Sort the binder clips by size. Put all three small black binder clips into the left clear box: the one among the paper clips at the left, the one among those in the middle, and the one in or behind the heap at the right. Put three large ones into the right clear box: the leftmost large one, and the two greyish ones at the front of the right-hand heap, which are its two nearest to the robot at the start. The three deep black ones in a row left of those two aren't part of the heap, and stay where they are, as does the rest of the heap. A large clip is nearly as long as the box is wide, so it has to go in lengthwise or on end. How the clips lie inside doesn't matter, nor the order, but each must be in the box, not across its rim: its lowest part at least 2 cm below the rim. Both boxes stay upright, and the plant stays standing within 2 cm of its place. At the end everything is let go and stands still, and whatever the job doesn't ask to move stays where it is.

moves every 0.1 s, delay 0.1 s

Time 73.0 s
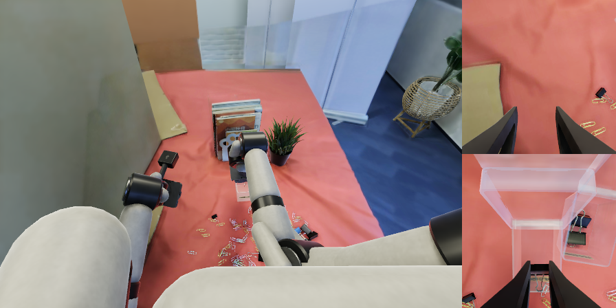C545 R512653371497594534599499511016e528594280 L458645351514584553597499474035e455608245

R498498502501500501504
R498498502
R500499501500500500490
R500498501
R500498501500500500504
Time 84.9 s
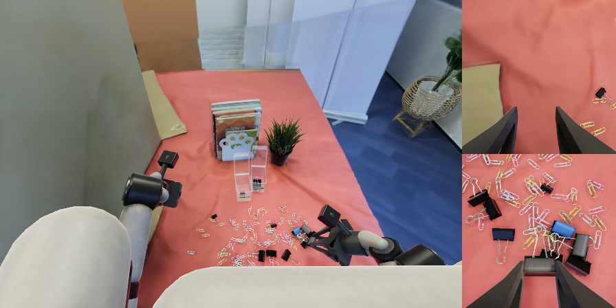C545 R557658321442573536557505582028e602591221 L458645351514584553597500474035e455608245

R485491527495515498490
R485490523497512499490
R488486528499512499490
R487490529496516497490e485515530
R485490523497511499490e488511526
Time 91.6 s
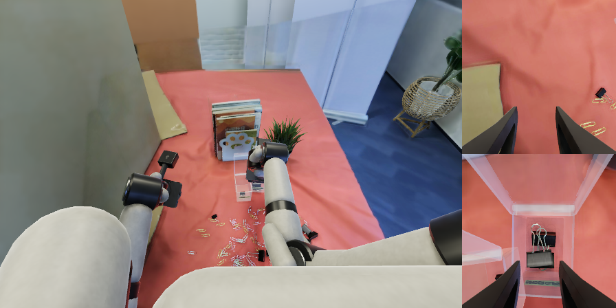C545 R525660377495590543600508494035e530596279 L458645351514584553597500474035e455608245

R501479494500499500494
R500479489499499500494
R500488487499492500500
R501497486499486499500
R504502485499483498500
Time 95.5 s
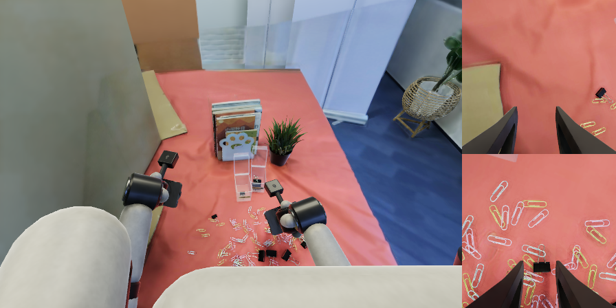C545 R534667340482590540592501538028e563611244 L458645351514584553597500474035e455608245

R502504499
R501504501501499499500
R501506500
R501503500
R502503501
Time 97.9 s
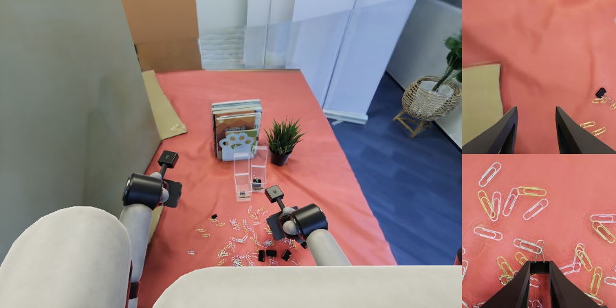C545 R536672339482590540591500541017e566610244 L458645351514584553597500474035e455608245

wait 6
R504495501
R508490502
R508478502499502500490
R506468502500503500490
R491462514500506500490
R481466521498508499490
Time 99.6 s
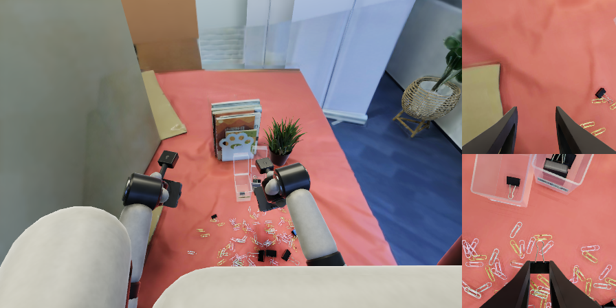C545 R526654350486592536595502531017e553609260 L458645351514584553597500474035e455608245

R475484527498496498490
R475485526498501498490
R476486525499506498490
R482489520499513499490
R490492517500518500490
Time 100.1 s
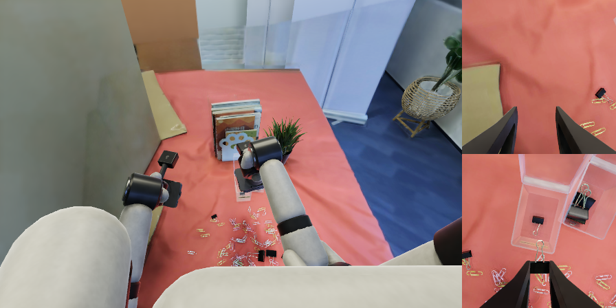C545 R514649362490594533596500529017e542602273 L458645351514584553597500474035e455608245

R492497517500514501490
R492504515499508501490
R497502516500505499490
R499502511501503499490
R499501508
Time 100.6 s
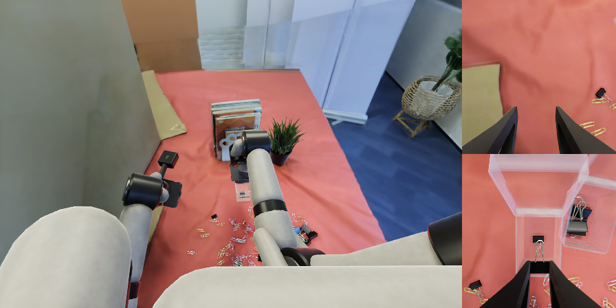C545 R511650368494594533599502512017e529596278 L458645351514584553597500474035e455608245

R502506503
R502507501
R501506501
R501506501
R502506501
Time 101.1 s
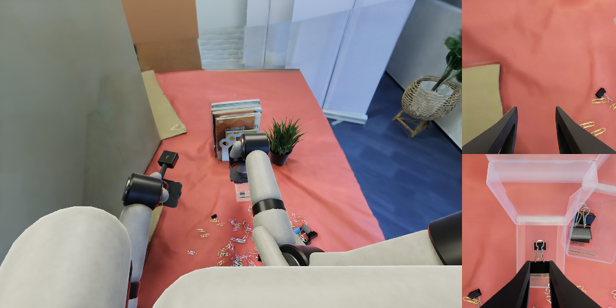C545 R511653370494594534599502511017e528595278 L458645351514584553597500474035e455608245

R502503501
hold
R502499501
R501499501
hold
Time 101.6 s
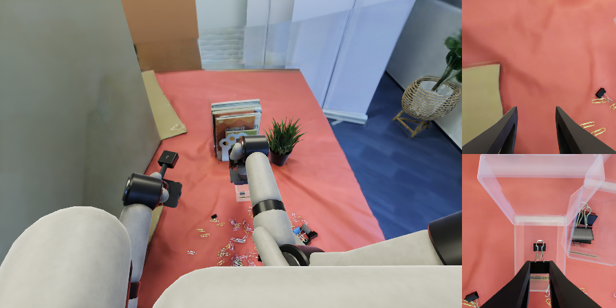C545 R511655370495594534599502511017e528595278 L458645351514584553597500474035e455608245

hold
hold
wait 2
R500504500
R499509501
R499512500
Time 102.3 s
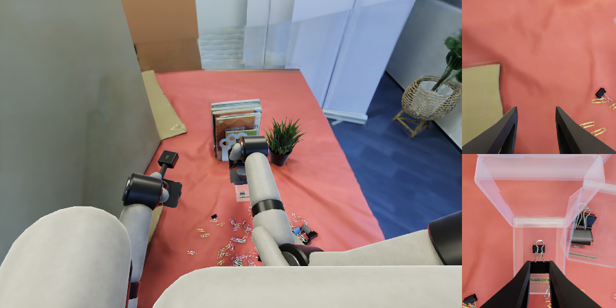C545 R511656370495594535599501511017e528595279 L458645351514584553597500474035e455608245

R499510500
R500507502
R500503502
R500502501
R500502502
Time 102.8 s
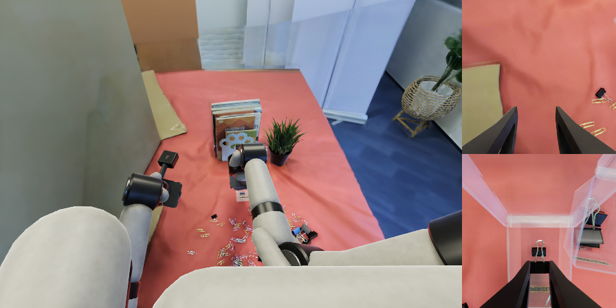C545 R511661370495594534599501511017e528595279 L458645351514584553597500474035e455608245

R500505501
R500504501
R500502501
R500502502
R500500502500500499514
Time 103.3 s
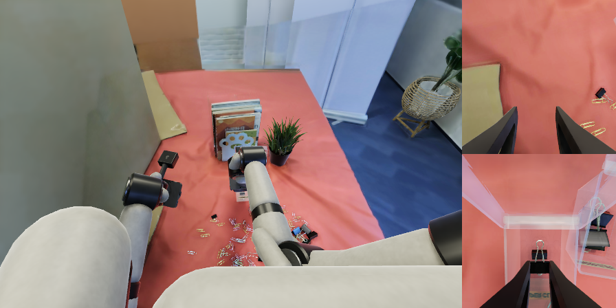C545 R511664370495594534599501511017e528595279 L458645351514584553597500474035e455608245

R501499501500500499506
R500497502
R500497502
R500497502
R500497502
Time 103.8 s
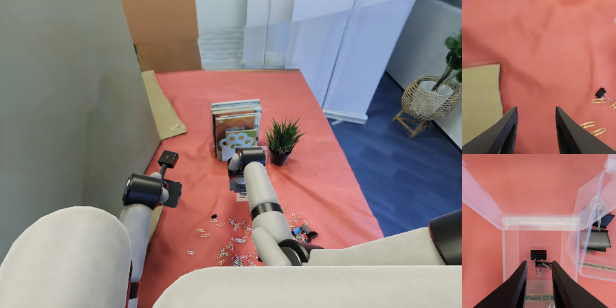C545 R511665370496594534599500511022e528595280 L458645351514584553597500474035e455608245

R500497501
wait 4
R500493498
R500486497
R500481497
R500484494
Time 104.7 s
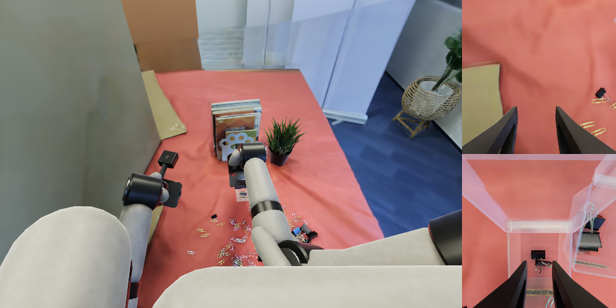C545 R511660371496594535599500510022e528595279 L458645351514584553597500474035e455608245

R499483490499499500508
R498480487500499500508
R495488485501492501505
R493499484501485501500
R493506483500481501500
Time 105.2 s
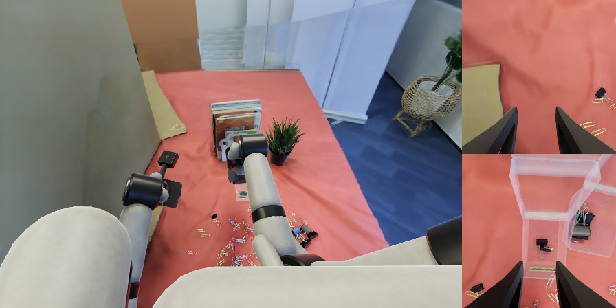C545 R509650367493593537599500517029e530598275 L458645351514584553597500474035e455608245

R495504485501481500500
R487500484502483500500
R480503478500485500500
R472510474494490498500
R472513475490496496500
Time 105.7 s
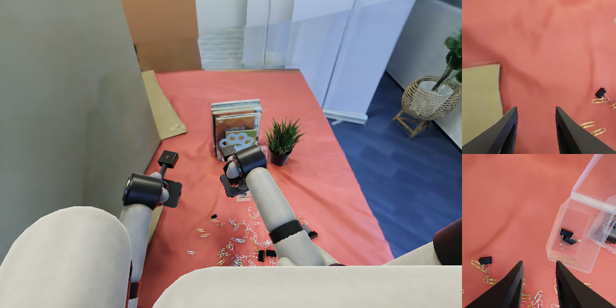C545 R503652358484592535590499544029e541602272 L458645351514584553597500474035e455608245

R475510482491499496500
R473505486492498497500
R475508484491497496500
R480507486493497497500
R485505492496496499500
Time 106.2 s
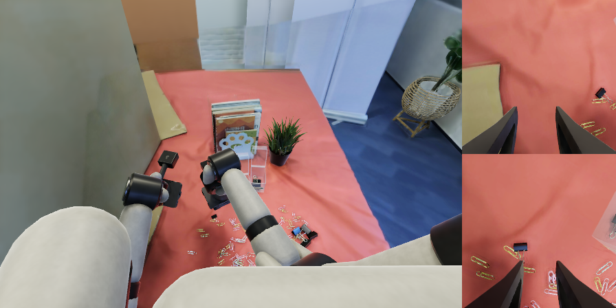C545 R491659349490597520588500548029e533598275 L458645351514584553597500474035e455608245

R488509493496495499500
R490510493496495499500
R492507497498497501500
R494505501
R496507500
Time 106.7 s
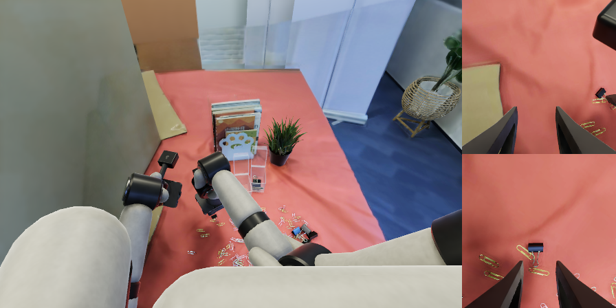C545 R487663347492599515585499553029e531596278 L458645351514584553597500474035e455608245

R497507499
R498507500
R498507500
R498505500
R499502500
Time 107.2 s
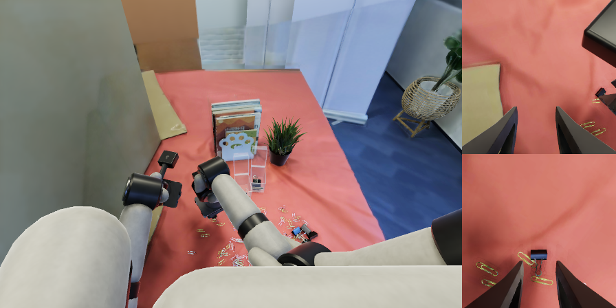C545 R487667347491599515585500553029e531596278 L458645351514584553597500474035e455608245

hold
hold
hold
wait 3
R500503501500501500500
R500506502
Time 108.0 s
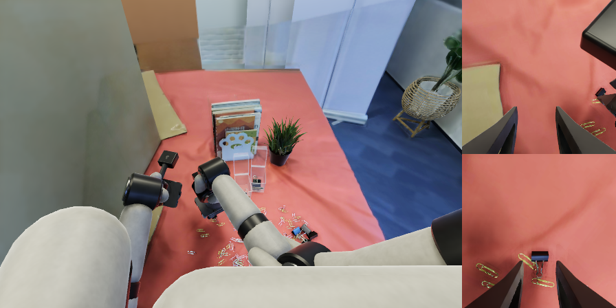C545 R487667347490598514585501553029e531596278 L458645351514584553597500474035e455608245

R500507500
R500506500500501499500
R500506501
R500506501
R501504499
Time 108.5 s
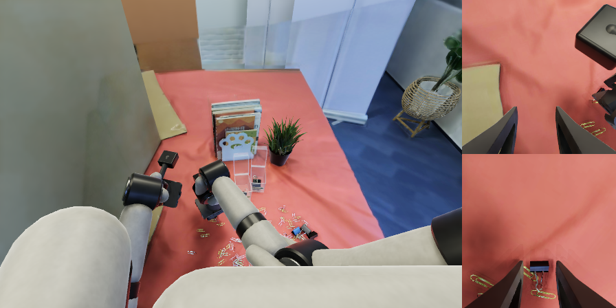C545 R486671347490598514585501552029e530595279 L458645351514584553597500474035e455608245

R502501500
hold
hold
hold
hold
hold
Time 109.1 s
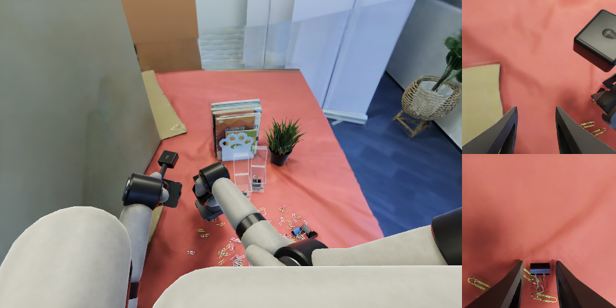C545 R486672347490599514585501552029e530595279 L458645351514584553597500474035e455608245

hold
R500499500500500500480
R500499500500500500480
R500499500500500500490
R500499500500500500494
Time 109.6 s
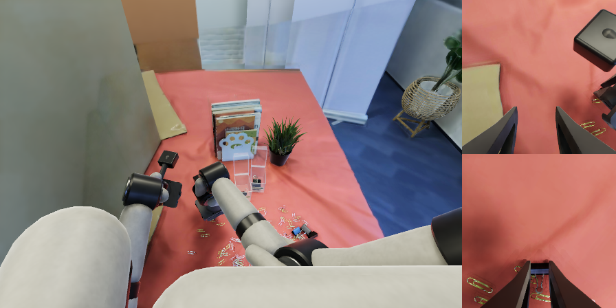C545 R486672347491599514585500552016e530595279 L458645351514584553597500474035e455608245

R500499500500500500494
R500499500500500500494
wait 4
R500486500504502502490
R500472500508503504490
R501471499508497506504
R506484493504490505500
R523486501501496502490
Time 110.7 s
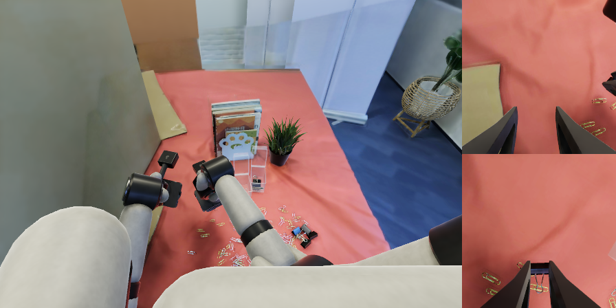C545 R486661351484595526585500553016e533599274 L458645351514584553597500474035e455608245

R535478514501505500490
R534476521502512501504
R529482518501513502500
R521491509499511501490
R520491508499512501490
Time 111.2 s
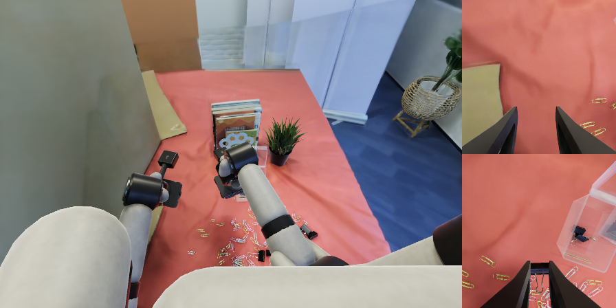C545 R501652358487594531591499542016e539601274 L458645351514584553597500474035e455608245

R523487512500516501504
R518491509500511501500
R508494506499511502490
R510496508499515501490
R507497515500513501504
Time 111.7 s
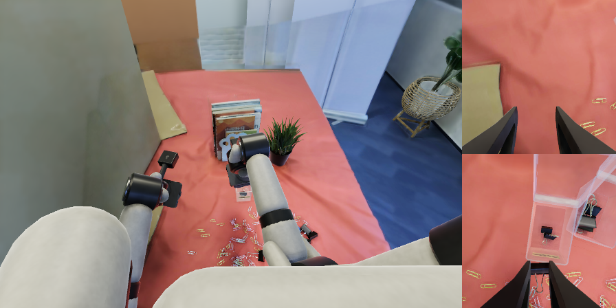C545 R511648364493594534598499521016e533599275 L458645351514584553597500474035e455608245

R498502516500506502500
R498505513499503501490
R500503509
R498503505501501500504
R499507501
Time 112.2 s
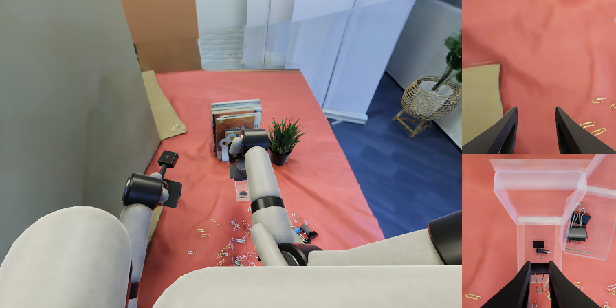C545 R511650370495594534599501511016e527595279 L458645351514584553597500474035e455608245

R500509499499500500490
R500508499
R500507499500500500504
R499506500
R500504499500500500490
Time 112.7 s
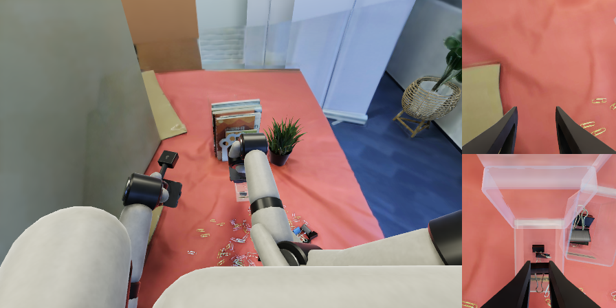C545 R511654371496594535599501510016e527594279 L458645351514584553597500474035e455608245

R501502498
R501500499499500500504
hold
R500501498499500500490
hold
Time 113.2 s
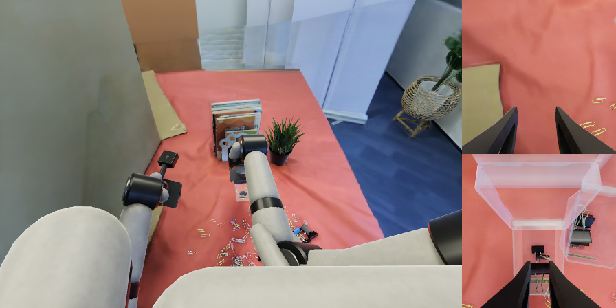C545 R511655371496594534599500510016e527594279 L458645351514584553597500474035e455608245

R499500499500499500504
hold
R500500499500500500490
R499504499
R499508499500499500504
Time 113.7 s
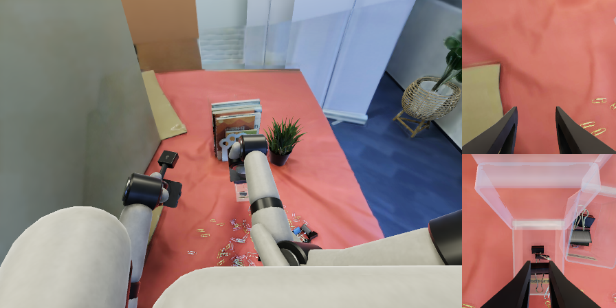C545 R511655371496594535599500510016e527594279 L458645351514584553597500474035e455608245

R499512499
R501513499500500500490
R501512499
R500507500500500500504
R500505501
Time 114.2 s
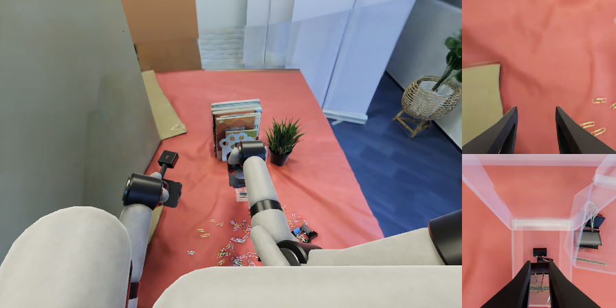C545 R511660370496594534599500511016e527595279 L458645351514584553597500474035e455608245

R501505501500500500490
R501506502
R501504502501500500504
R501503501
R501503502501500500490
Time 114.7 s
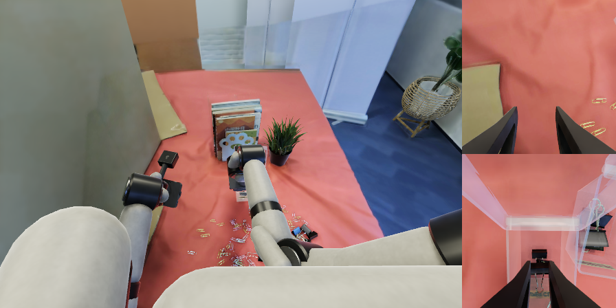C545 R511663370496594534599500511016e528594280 L458645351514584553597500474035e455608245

R501503501500500500514
R501502500500500500507
R501498502
R501498502
R500498502
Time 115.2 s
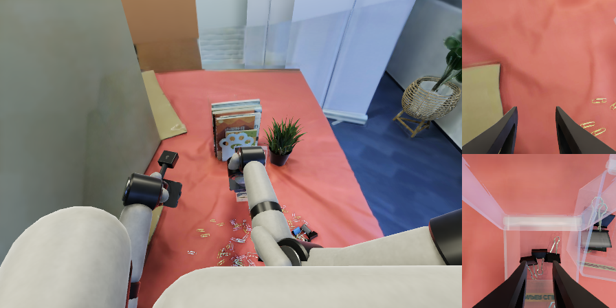C545 R511664370496594533599500511023e528594280 L458645351514584553597500474035e455608245

R500498502
R500498502
R500498501
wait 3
R500493498
R500486497
R499481496
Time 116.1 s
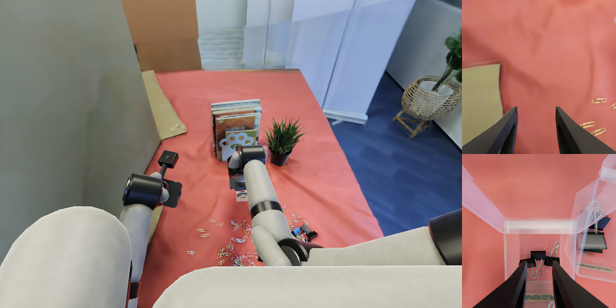C545 R511662371496594535599500510023e528595280 L458645351514584553597500474035e455608245

R500485492
R502485490
R504481489500499500500
R505487490502492501500
R507498489503486501500
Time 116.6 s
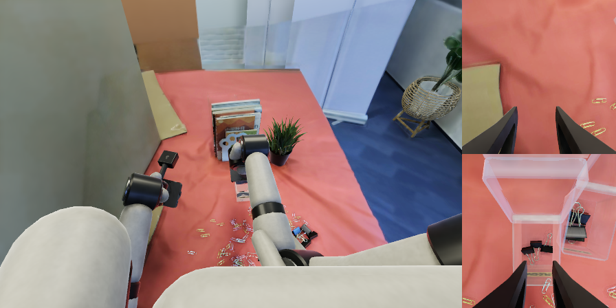C545 R512651369495593537599500513023e530597276 L458645351514584553597500474035e455608245

R512506488503483500500
R513503489503482500500
R522497489506492501500
R532494487509502501500
R528499484507505502500
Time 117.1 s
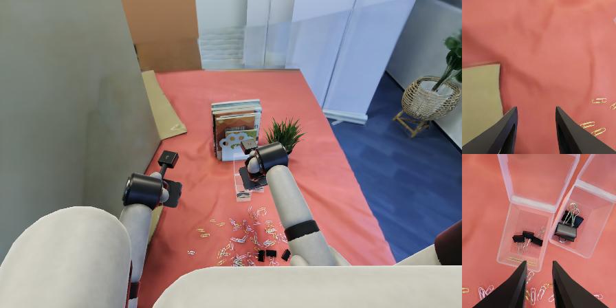C545 R518649366485588544595500533023e547605270 L458645351514584553597500474035e455608245

R530505482502506501500
R535500487500507501500
R537495490501508501500
R535496488500505501500
R533499486
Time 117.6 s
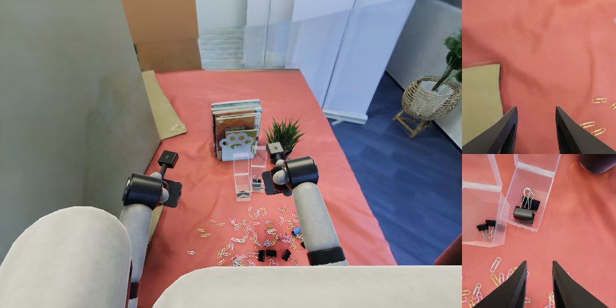C545 R535647361489585552598500522023e553609259 L458645351514584553597500474035e455608245

R536499486
R536497488500499500500
R536497489500498500500
R536498488499497500500
R534496489500497500500
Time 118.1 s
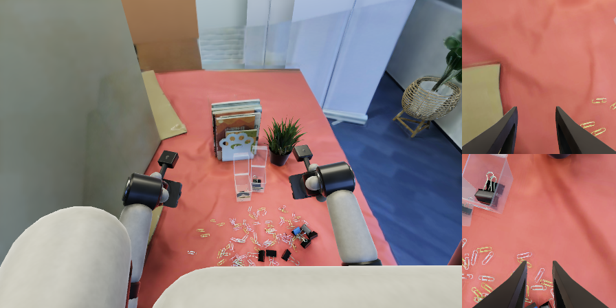C545 R553646357488584552598500522023e565610254 L458645351514584553597500474035e455608245

R530496490
R524498491500498501500
R519498493
R512498495500498500500
R509499495
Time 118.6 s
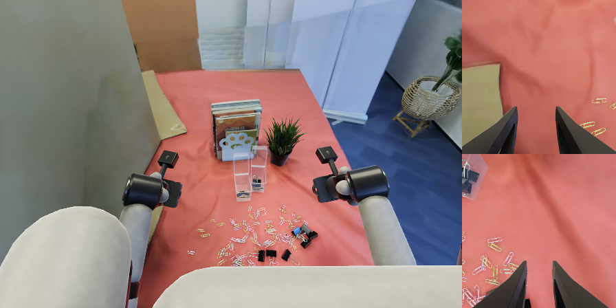C545 R567644354487584553597500524023e575608249 L458645351514584553597500474035e455608245

R508498496
R510498496500499501500
R506499496
R506500496
R505499496
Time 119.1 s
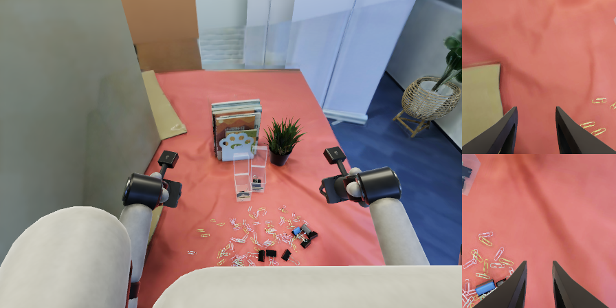C545 R572643352486584553597500526023e578608248 L458645351514584553597500474035e455608245

R506498497
R505498497500498500500e510496497
R502500498e508496497
R501500498
hold
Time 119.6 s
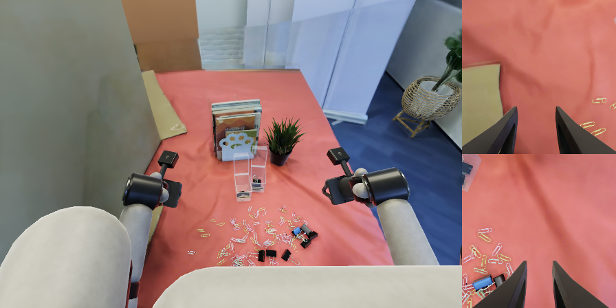C545 R573643352484584552596501528022e581607247 L458645351514584553597500474035e455608245

hold
hold
hold
hold
hold
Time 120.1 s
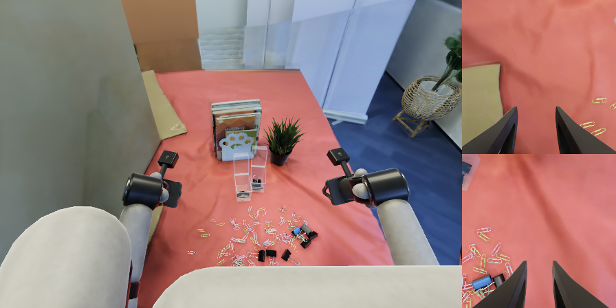C545 R573643351485584552596501528022e581607247 L458645351514584553597500474035e455608245

hold
hold
hold
hold
hold
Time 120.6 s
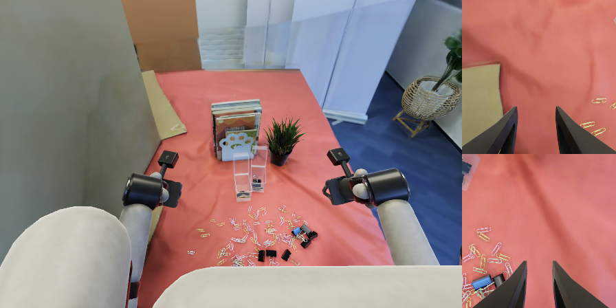C545 R573643351485584552596500528022e581607247 L458645351514584553597500474035e455608245

hold
hold
hold
hold
hold
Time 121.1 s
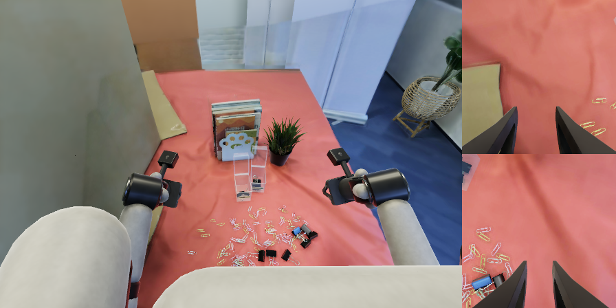C545 R573643351485584552596500528022e581607247 L458645351514584553597500474035e455608245

done
